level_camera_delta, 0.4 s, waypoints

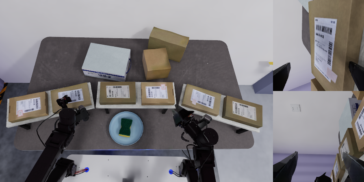R 210 760 265, -59 -1 81, 2 100 2, 71. L -307 859 322, -24 48 85, 14 88 -46, 92. Camera 1041, 4 91 42, 100 -4 0

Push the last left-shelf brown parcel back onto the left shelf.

R500500500500500500501 L509494471499503500501
